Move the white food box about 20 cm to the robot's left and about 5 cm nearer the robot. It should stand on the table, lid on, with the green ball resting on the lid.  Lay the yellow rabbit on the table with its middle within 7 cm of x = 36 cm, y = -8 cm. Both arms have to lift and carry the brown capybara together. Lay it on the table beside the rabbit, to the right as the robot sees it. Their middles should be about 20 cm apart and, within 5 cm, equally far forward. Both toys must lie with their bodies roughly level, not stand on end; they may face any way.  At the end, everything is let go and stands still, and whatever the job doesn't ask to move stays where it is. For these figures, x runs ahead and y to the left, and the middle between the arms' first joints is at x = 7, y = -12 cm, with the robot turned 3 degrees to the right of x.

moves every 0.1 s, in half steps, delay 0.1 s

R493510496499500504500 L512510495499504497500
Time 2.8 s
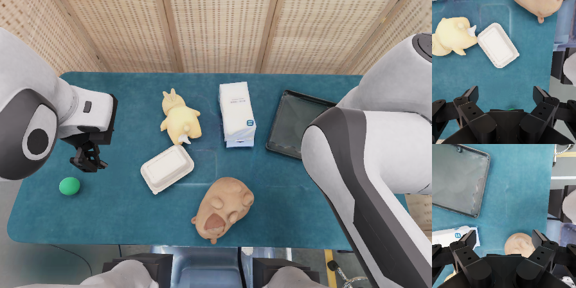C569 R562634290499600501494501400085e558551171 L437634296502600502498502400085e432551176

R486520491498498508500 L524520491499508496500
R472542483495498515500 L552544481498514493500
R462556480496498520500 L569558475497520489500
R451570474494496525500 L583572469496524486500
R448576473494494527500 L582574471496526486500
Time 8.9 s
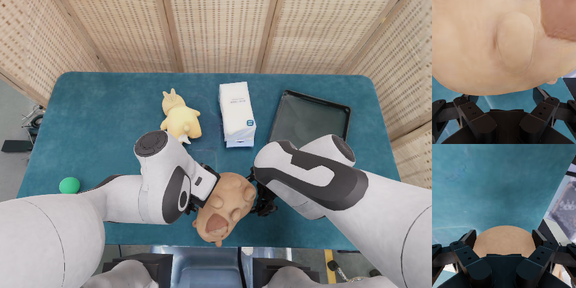C569 R527686275451586485508487401085e564543211 L493686276525596485450500413085e438543217

R551502537500492500500 L564502524500492500500
R562502543500490500500 L573504527500490500500
R565500546500488500500 L577502528500488500500
R563498547499488502500 L575502530500488500500
R562502544499488502500 L573504529500488500500
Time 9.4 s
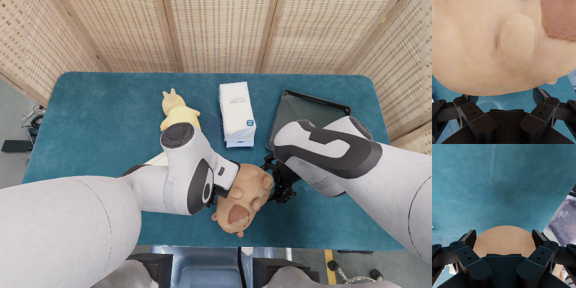C569 R543686285453586481517488402085e563544220 L509686282527596488459500409085e446545224

R562504544497488501500 L573506529500488500500
R553520540498490499500 L563522526500490500500
R544536535500492500500 L555538524500494500500
R520558517 L532560512
R506566508 L517566505
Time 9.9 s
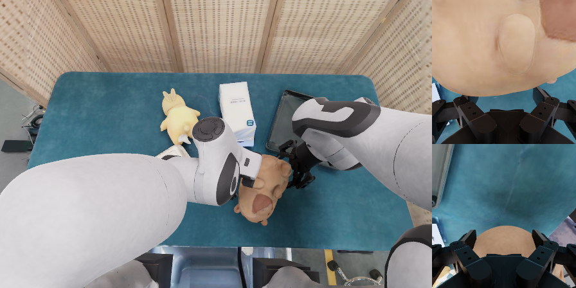C569 R555691293455586477524487404085e561547233 L522691288527596489465499406085e455548233

R495554503 L504554501
R494540505 L506540502
R498526506 L507526504
R496526505 L506526502
R495518503 L504518501
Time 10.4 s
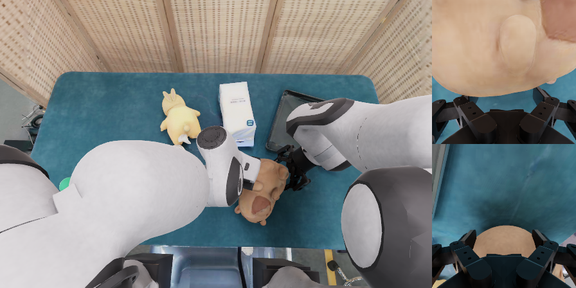C569 R556703294454586477525487404085e558552244 L523702288527596489465499406085e462553241

R495508503 L504508501
R503502503 L496504501
R511500504 L489504501
R516500503 L485504500
R518502502 L481502500
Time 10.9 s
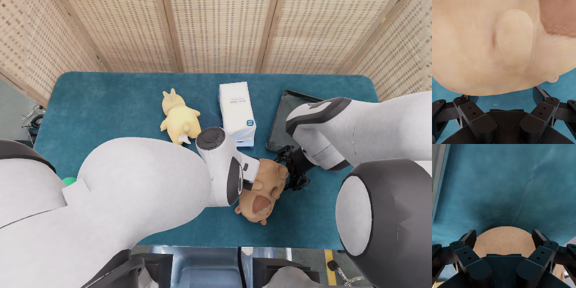C569 R557703294454586477524487404085e557553246 L522703288527596489465499406085e462554242

R513504498 L487502500
R507504498 L491502501
R504504499 L496504499
R504504499 L496504501
R504504499 L496504501
R504504499 L494504500
R504504499 L496504501
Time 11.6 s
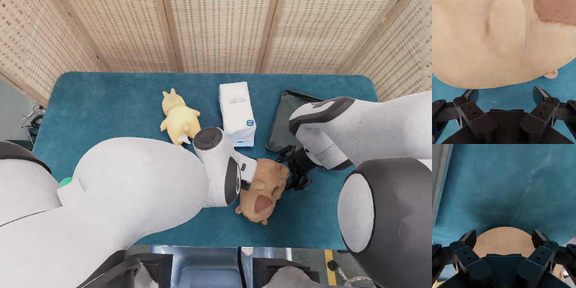C569 R558703294454586477524487404085e558553246 L521703288528595489465499406085e462554242

R504502501 L497502503
hold
hold
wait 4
R516490501 L487486500
R531482501 L477470501
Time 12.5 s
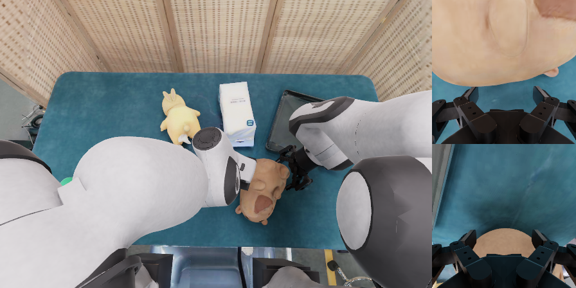C569 R559704294455586477525487404085e559552244 L520703289527596489465500406085e460552240

R529448501 L472432502
R515420498 L476408503
R503394499499506496500 L467396517501510503500
R501388496501512490500 L452402531505518506500
R490392497502516486500 L436424557506524508500
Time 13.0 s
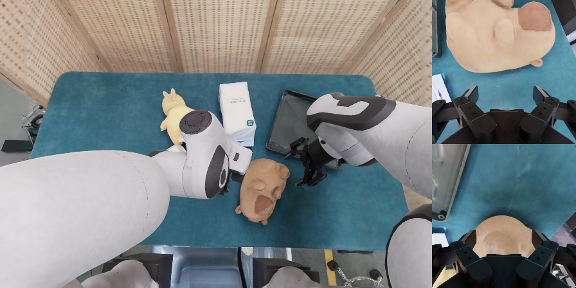C569 R564684295456587479520487403085e563546228 L512682293526596490459501409085e449546230

R478396497501518484500 L435440572506528508500
R443430501502518482500 L436472589506530508500
R415458505502518480500 L440490598506530508500
R389492505502518480500 L441504601506530508500
R386500508503520482500 L442502599506532508500
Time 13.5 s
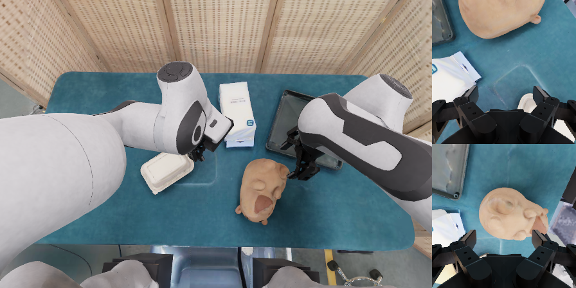C569 R547667296468594487502487401085e566543205 L496675316516598491436503424085e445546233

R385500512503520482500 L442498599506532508500
R385500512503520482500 L441498601506530508500
R385500512503518482500 L441502601508530509500
R387502513503518482500 L441504601508530507500
R388506515503520482500 L440512597506528506500
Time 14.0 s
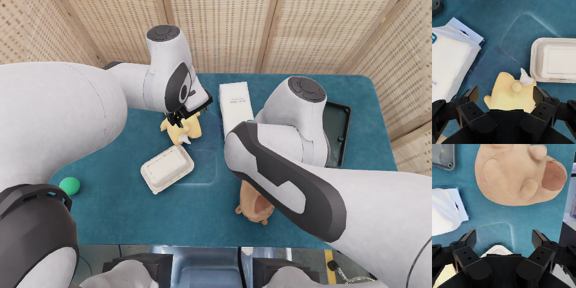C569 R517668298481598495484491402085e559543208 L480675342507600495416503445085e447552247

R386510515503520482500 L438518596505526506500
R388524515503518484500 L441528588505522506500
R392534516503516484500 L445528581505520506500
R400542517502514486500 L457526564503516503500
R409544516504512489500 L467522552501512503500
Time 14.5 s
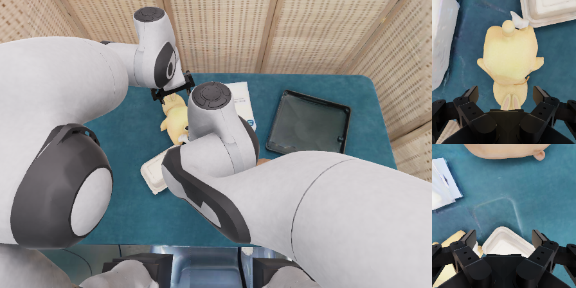C569 R491673301493600499469496405085e549544220 L466681362501600498408501462085e448560260

R431538512503510490500 L482512532502508501500
R445530510502508492500 L490506520
R467516506502506494500 L498500508
R477508505
R493502502
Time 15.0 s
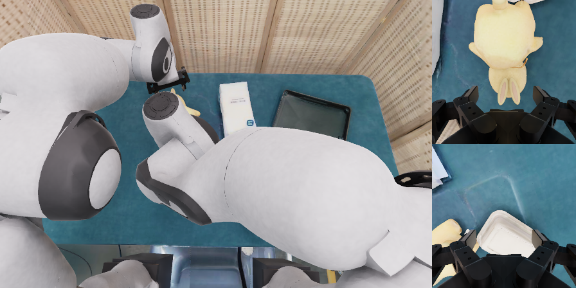C569 R476681303500600501463501407085e540549232 L461684369500600500406500466085e447564265

hold
hold
hold
hold
R500518500 L494520500
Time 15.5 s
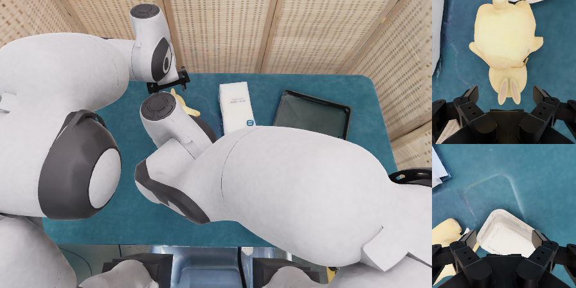C569 R475681303500600501462501407085e539550234 L462684369501600500406500466085e447565266

R500536500 L489542503499500502500
R500564500 L490568505
R499576502 L498576506
R499570504500500500500 L501558503
R499558504 L499542502
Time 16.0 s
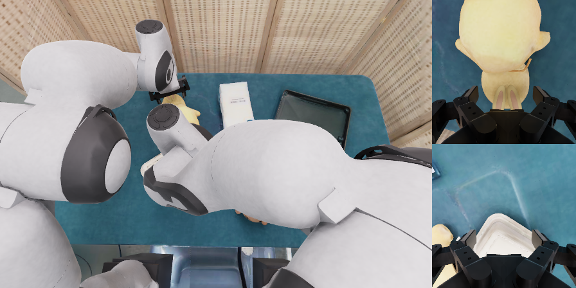C569 R476696303500600500462500407085e536554241 L460698369500600499406499466085e448570271

R497536503 L499526502
R499528502 L501526503
R500522500 L501518503500500500460
R499522502 L502510501500500500460
R499514502 L502504501501500498460
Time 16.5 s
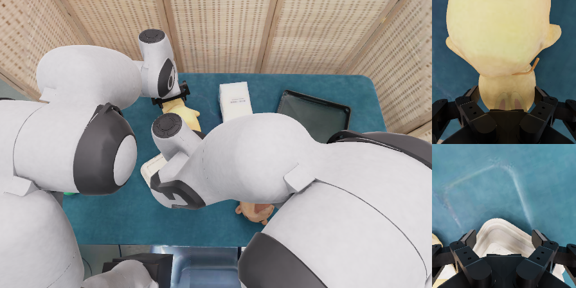C569 R476704303500600500462500407085e532558246 L460702369499600499406499466077e448573274

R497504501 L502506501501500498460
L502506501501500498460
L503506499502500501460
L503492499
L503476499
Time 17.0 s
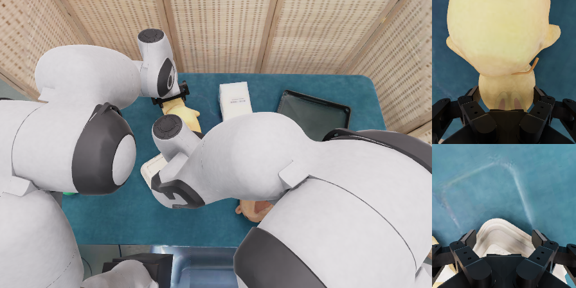C569 R475704303500600500462500407085e532559247 L460702369500600499406500467077e448572273

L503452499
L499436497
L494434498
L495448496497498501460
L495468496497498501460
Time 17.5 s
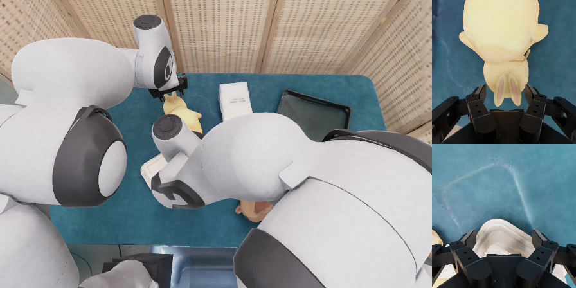C569 R475704303500600500462500407085e532559247 L460690370500600500406500466053e447567269

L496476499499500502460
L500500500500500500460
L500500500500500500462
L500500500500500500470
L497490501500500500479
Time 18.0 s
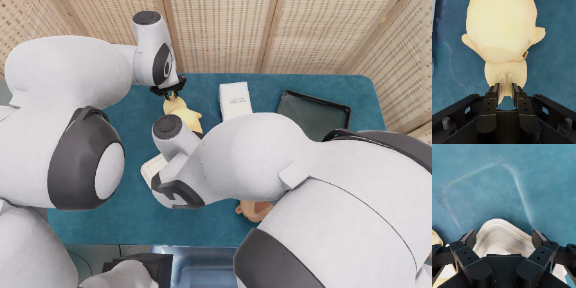C569 R475704303500600500462500407085e532559247 L461689370500600499406500466017e447566268

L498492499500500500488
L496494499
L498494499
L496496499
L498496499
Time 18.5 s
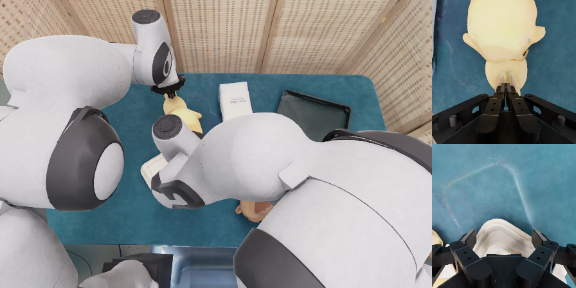C569 R475704303500600500462500407085e532559247 L461688370500600500406500466002e447566268

hold
hold
hold
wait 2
L501498496500500500540
L502498494500500500540
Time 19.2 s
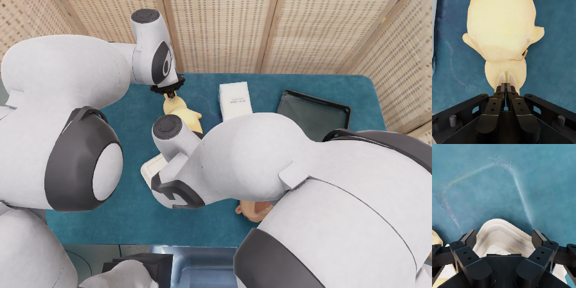C569 R475704303500600500462500407085e532559247 L460688370500600500406500466003e447566268

L501496490500498500540
L500494492500498500540
L500494492500498500540
L502494492500498500540
L502496492500498500540
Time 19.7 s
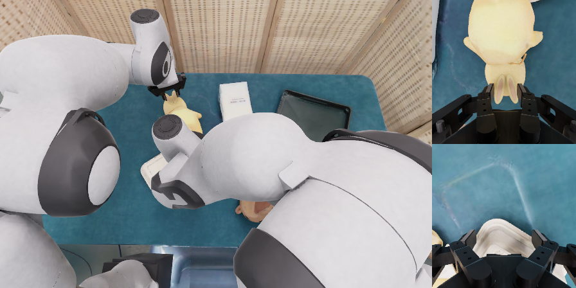C569 R475704303500600500462500407085e532559247 L461686368500600499406500465046e446564266

L502496492502500501540
L499498496502500501531
L499498496500500500523
L498522499500498500515
L500544500500498500507
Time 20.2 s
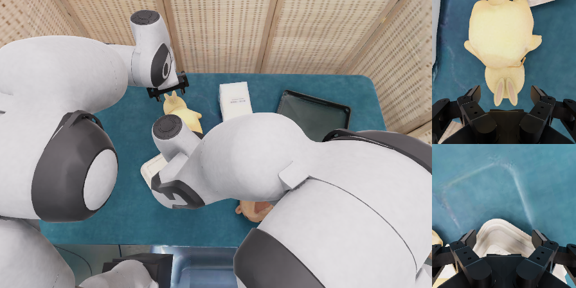C569 R475704303500600500462500407085e532559247 L461686366500600499406500465085e447564266

L501562503
L501564503
L501544504
L501532504
L501524504
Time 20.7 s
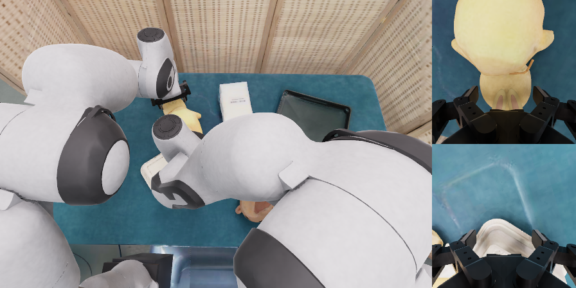C569 R475704303500600500462500407085e532559247 L461699366500600499407500465085e448569270

L501524503
L501516503500500500460
L501510503500500500460
L501504503500500500460
L501506503500500500460
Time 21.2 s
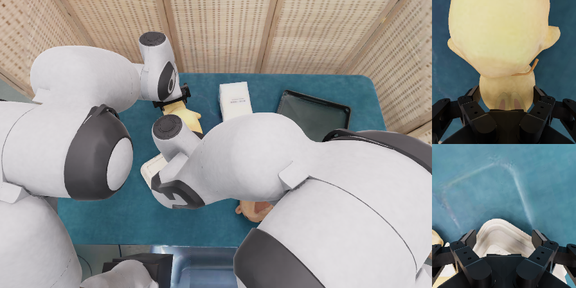C569 R475704303500600500462500407085e532559247 L461702366500600499406500465078e448570272

L501506503500500500460
L501506503500500500460
L501506503
L501504503
L501504503
L501504503
L499506502
L499506502
L501506503
L501504503
L499504502
L499504502
L499504502
L498496506
L497486510
L495478517
L490476520
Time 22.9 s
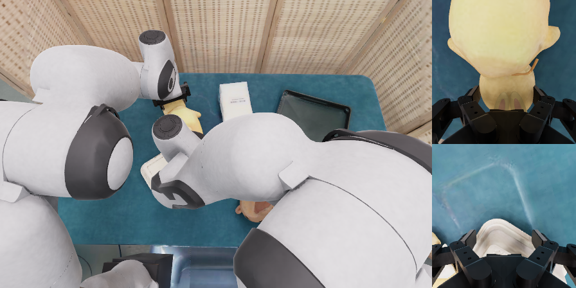C569 R475704303500600500462500407085e532559247 L461700368500600500406500465077e448570271

L490462518
L495450511
L496438505
L497436501
L496454501
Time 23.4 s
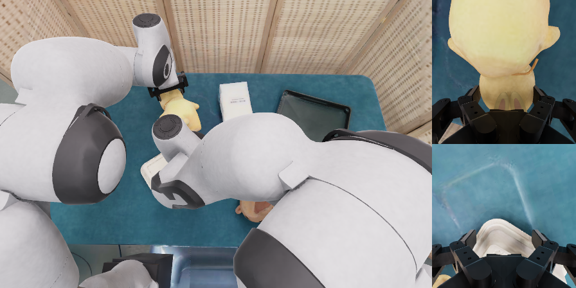C569 R475704303500600500462500407085e532559247 L460690371500600500406500465077e446568270

L497468501
L498486499
L498492499
L499494497
L498494499
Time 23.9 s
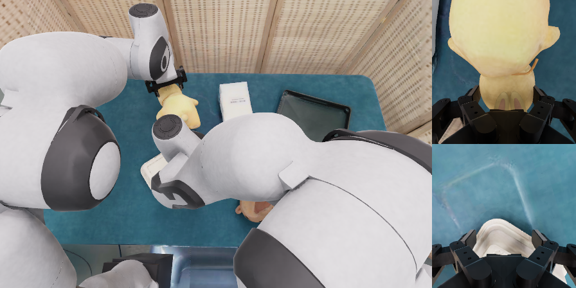C569 R475704303500600500462500407085e532559247 L459685371500600499406500465077e446566268

L498494499
L498494499
L498496499
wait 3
R488502505 L479492493
R475502507500498500500 L458484487
R459502504 L426474475501492498490
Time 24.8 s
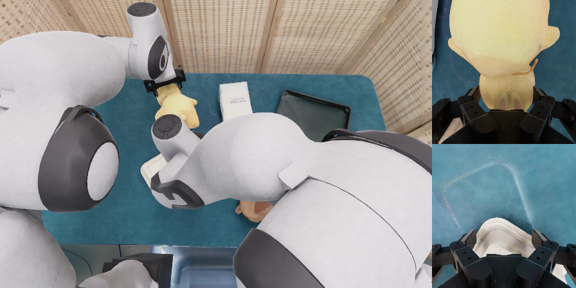C569 R473704304500600501463500407085e531559247 L455683370500600499407499464077e444564266

R455504496 L411474470501482498490
R443502488 L417486472503466499490
R431502485 L429496478503454499490
R422502482 L459504485502464501490
R422504482 L472500489500476500490
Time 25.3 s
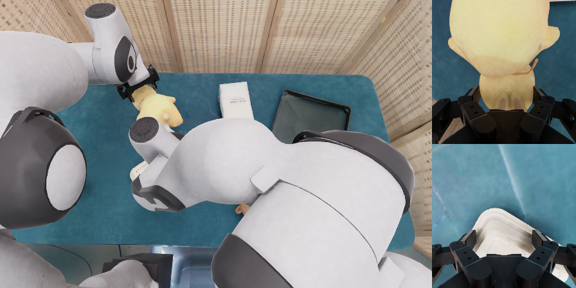C569 R460704301500600500464500407085e525562247 L437680364500600500419500441077e439559261

R426504483 L490498497500488500490
R425502485
R425502485
R425502485
R426504483
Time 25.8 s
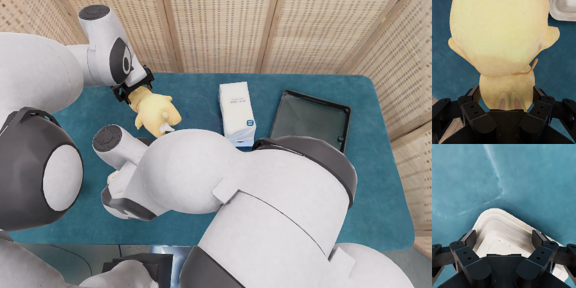C569 R440704296500600500464500407085e517567247 L434680363500600500424500435077e439559260

R426502483
R439502487
R454502492
R470504497
R473502498
